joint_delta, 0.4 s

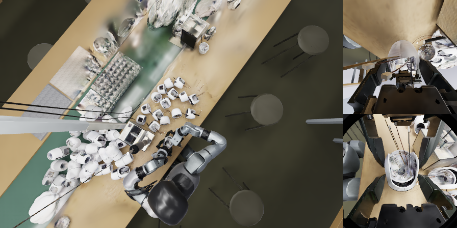R joints 16 -54 -3 -26 12 -6 61, 147 -130 67, 18 77 -61, 98 -13 13, 69. L joints -89 21 -75 -26 95 -66 -23, 147 -103 84, 7 -55 -84, 96 -19 21, 67. Camera 202 -209 997, 5 -7 -100, -79 -61 0

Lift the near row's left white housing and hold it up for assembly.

R526487462499524485516512 L504505496497502505491459
